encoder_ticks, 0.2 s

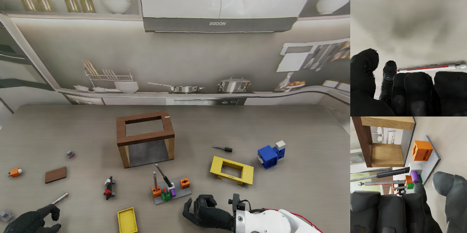R joints -82 -49 42 -81 -149 20 -42, 379 -73 34, 70 28 -65, 6 -94 -33, 19, tips -17 -135 176, -17 -166 176, -15 -132 119, 0 -126 108, 13 -127 98. L joints 128 -82 -116 -107 62 -14 -11, 307 350 35, 38 -67 -64, 76 62 -19, 16, tips -6 143 186, -7 168 180, -9 142 118, 2 139 106, 16 129 87. Camera 96 -6 694, 72 1 -69, 3 -100 1
1119,1494,2526,1128,354,2274,1565,19,-17,-135,176,-17,-166,176,-15,-132,119,0,-126,108,13,-127,98,3502,1120,732,826,2753,1893,1922,16,-6,143,186,-7,168,180,-9,142,118,2,139,106,16,129,87

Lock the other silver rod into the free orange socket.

1119,1494,2526,1128,354,2274,1565,19,-17,-134,176,-17,-167,176,-15,-132,119,0,-126,108,13,-127,98,3489,1134,709,849,2732,1885,1922,17,-6,142,186,-7,168,180,-9,142,118,2,139,106,16,129,87
